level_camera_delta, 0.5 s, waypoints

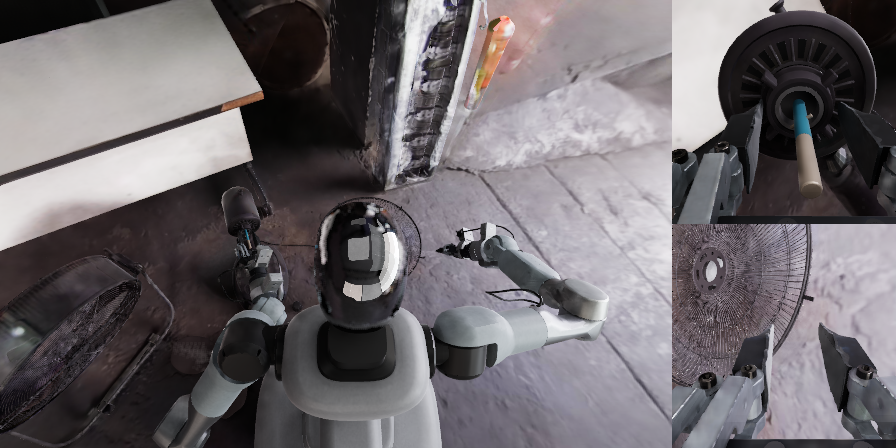R 407 1379 672, -40 83 38, 89 45 -4, 28. L -288 1151 628, -35 5 94, 78 58 25, 47. Camera 1591, 0 87 50, 100 0 0

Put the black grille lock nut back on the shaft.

R499500500499500499499 L494500498499509500456
